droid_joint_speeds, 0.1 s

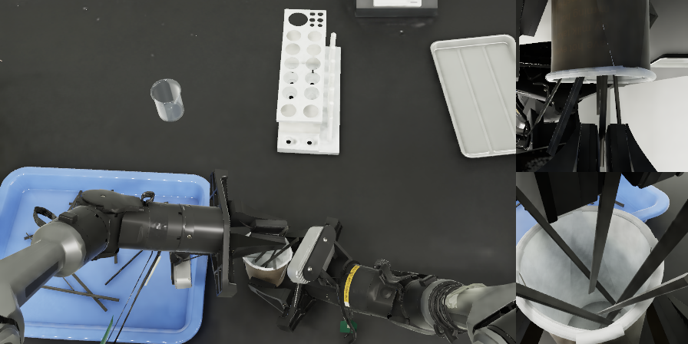R joints 31 119 -43 -44 -51 18, 311 22 44, 37 83 -41, 91 -41 -2, 54. L joints -15 108 -54 -88 58 -48, 318 14 131, 12 -90 -41, 99 12 2, 3. Camera 5 -3 862, 48 5 -87, 4 -100 -4

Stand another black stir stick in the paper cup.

[0.00, 0.00, 0.00, 0.00, 0.00, 0.00, 0.45, 0.03, 0.06, 0.02, 0.00, 0.02, 0.12, 0.99]
